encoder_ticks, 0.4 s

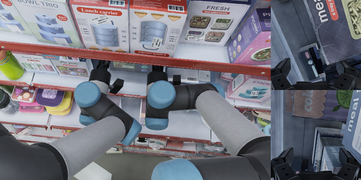R joints -168 -76 124 -43 98 -96, 569 -14 496, 100 5 -8, -8 -11 -99, 77. L joints -213 -82 136 -53 59 -71, 559 180 493, 100 -3 -2, -1 34 -94, 77. Camera 78 31 1291, 38 3 -93, 11 -99 2
131,1188,3459,1553,3166,960,77,-375,1113,3599,1445,2717,1244,77

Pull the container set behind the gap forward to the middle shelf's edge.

144,1192,3450,1559,3179,961,77,-393,1113,3594,1453,2699,1244,77
